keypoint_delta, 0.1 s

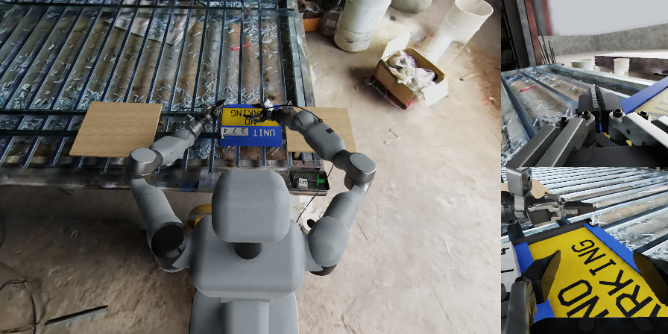R 17 1023 937, -80 35 49, 53 0 85, 80. L -109 1034 1011, 61 -4 79, 79 -1 -62, 2. Camera 1206, 2 86 51, 100 -3 0

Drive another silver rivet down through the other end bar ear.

R500500500498500496503500504 L500506500495500503503500497
